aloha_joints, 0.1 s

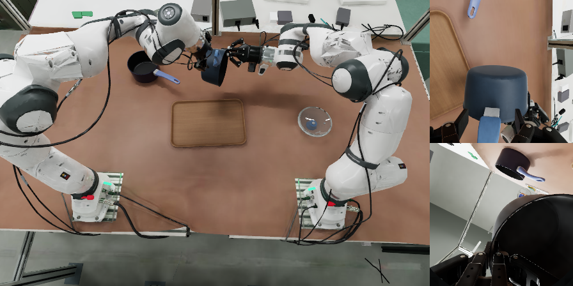R joints 10 34 14 -106 108 110 10, 593 -51 276, 9 100 3, -90 9 -42, 8. L joints -26 8 -22 -110 11 143 -131, 479 14 355, 36 -27 -89, 89 -19 42, 70. Camera -224 -22 1153, 38 0 -93, 2 -100 1
[-0.446, 0.133, -0.386, -1.913, 0.190, 2.498, -2.285, 0.79, 0.176, 0.600, 0.240, -1.842, 1.883, 1.920, 0.175, 0.09]

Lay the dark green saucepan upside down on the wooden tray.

[-0.444, 0.125, -0.387, -1.914, 0.189, 2.490, -2.285, 0.79, 0.176, 0.599, 0.240, -1.846, 1.882, 1.919, 0.175, 0.00]
